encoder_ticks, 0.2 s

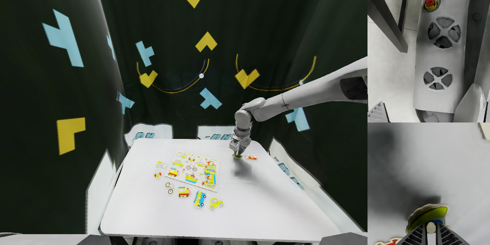R joints 46 -44 -147 -98 0 -7 51, 421 -338 54, 21 -22 -95, 72 70 0, 10. L joints 150 2 0 -146 -14 51 10, -117 216 -151, 24 -1 -97, 12 -99 4, 119. Base. Camera -118 24 598, 86 -1 -51, 0 -100 1
2575,1549,372,928,2049,1969,2632,10,3756,2067,2047,392,1887,2624,2165,119,0,0,2048

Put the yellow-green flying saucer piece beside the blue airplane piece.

2571,1568,385,908,2050,1949,2632,4,3756,2067,2047,392,1887,2624,2165,119,0,0,2048
